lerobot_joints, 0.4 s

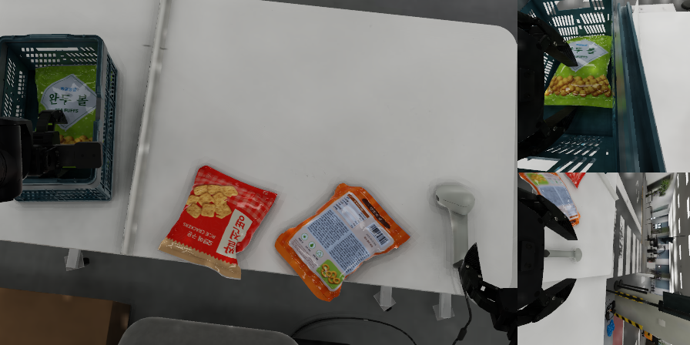R joints 65 -57 -20 -118 -57 -6 -10, 347 -438 189, 85 3 -53, 4 -100 0, 94. L joints 88 148 15 -71 59 4 2, 501 396 21, 38 4 -93, -92 -8 -38, 94. Camera 154 -35 1293, 25 2 -97, 8 -100 0
{"right_j1.pos": 65.1, "right_j2.pos": -57.5, "right_j3.pos": -20.4, "right_j4.pos": -117.5, "right_j5.pos": -56.9, "right_j6.pos": -6.3, "right_j7.pos": -10.0, "right_grip.pos": 100, "left_j1.pos": 88.1, "left_j2.pos": 147.6, "left_j3.pos": 15.3, "left_j4.pos": -70.9, "left_j5.pos": 59.0, "left_j6.pos": 4.4, "left_j7.pos": 2.4, "left_grip.pos": 100}

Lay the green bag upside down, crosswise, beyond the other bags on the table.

{"right_j1.pos": 65.1, "right_j2.pos": -57.5, "right_j3.pos": -20.4, "right_j4.pos": -117.5, "right_j5.pos": -56.9, "right_j6.pos": -6.3, "right_j7.pos": -10.0, "right_grip.pos": 100, "left_j1.pos": 88.6, "left_j2.pos": 147.6, "left_j3.pos": 16.0, "left_j4.pos": -71.1, "left_j5.pos": 59.3, "left_j6.pos": 5.1, "left_j7.pos": 5.2, "left_grip.pos": 99}
